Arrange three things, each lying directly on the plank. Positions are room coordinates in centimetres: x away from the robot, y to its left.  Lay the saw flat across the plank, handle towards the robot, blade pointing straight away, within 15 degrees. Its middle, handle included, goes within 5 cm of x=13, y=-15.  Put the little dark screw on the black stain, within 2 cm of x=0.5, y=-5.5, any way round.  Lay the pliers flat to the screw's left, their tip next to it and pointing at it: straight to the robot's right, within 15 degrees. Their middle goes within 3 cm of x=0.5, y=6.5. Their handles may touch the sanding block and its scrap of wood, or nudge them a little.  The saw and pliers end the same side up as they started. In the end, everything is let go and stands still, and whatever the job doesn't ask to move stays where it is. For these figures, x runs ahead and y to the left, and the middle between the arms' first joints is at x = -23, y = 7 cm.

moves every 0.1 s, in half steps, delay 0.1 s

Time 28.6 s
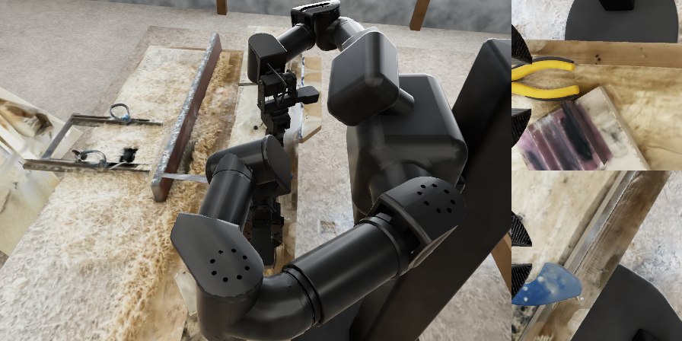C546 R513699457500600500543500409016e553626516 L502697376500598517400500504042e490609298

hold
hold
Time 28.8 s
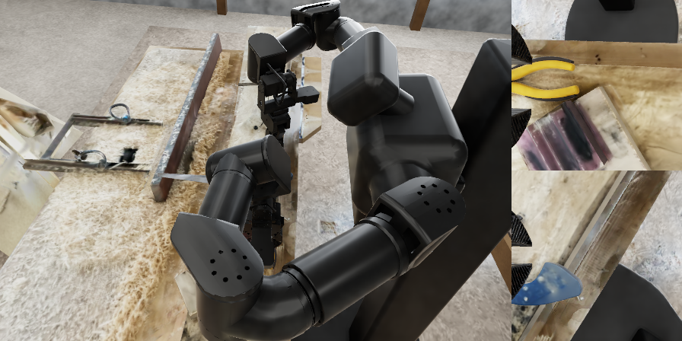C546 R513698457500600500543500410016e553626516 L502697376500598517400500504042e490609298

hold
hold
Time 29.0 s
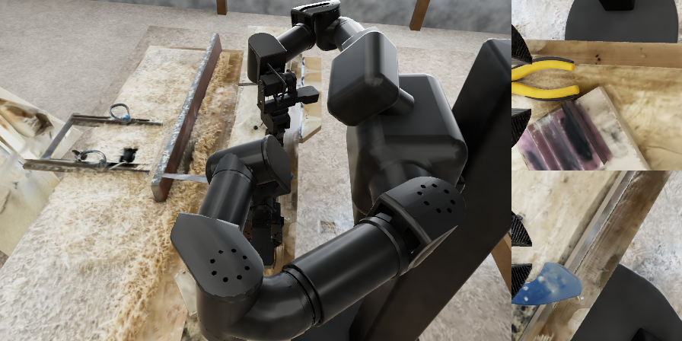C546 R513698457500600500543500410016e553626516 L502697376500598517400500504042e490609298

hold
hold
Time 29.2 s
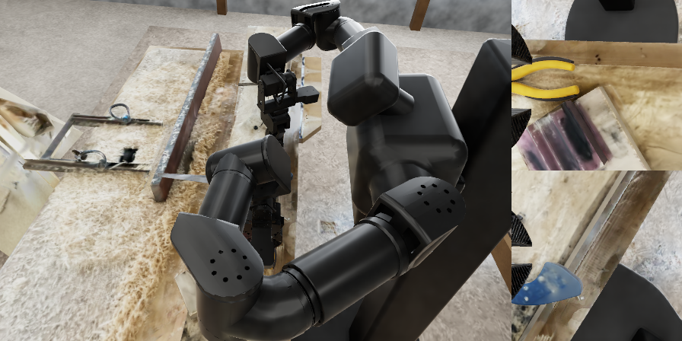C546 R513698457500600500543500410016e553626516 L502697376500598517400500504042e490609298

hold
hold
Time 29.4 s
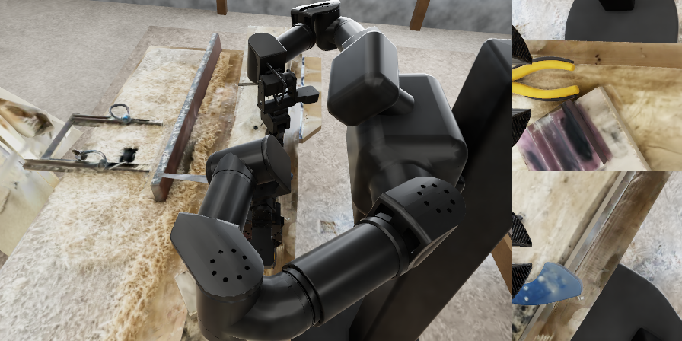C546 R513698457500600500543500410016e553626516 L502697376500598517400500504042e490609298

hold
hold
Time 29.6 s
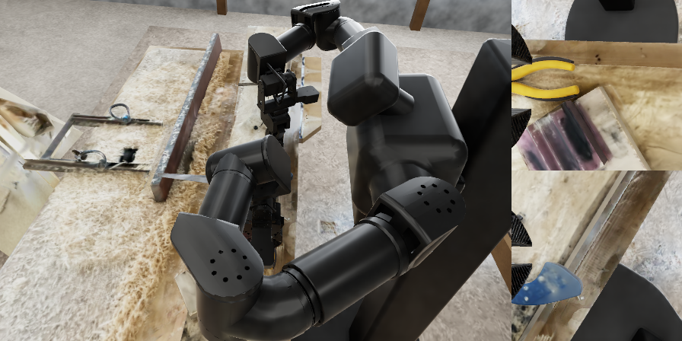C546 R513698457500600500543500410016e553626516 L502697376500598517400500504042e490609298

done
